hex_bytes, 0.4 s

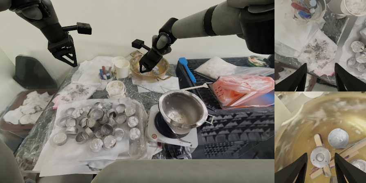R 34 400 549, -38 88 26, 54 -2 84, 43. L -235 278 430, 18 98 9, 39 1 -92, 43. Base. Camera 450, 0 72 70, 100 0 0

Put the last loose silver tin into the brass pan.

75D8B44698157F17F284180080080080080080085F800800800
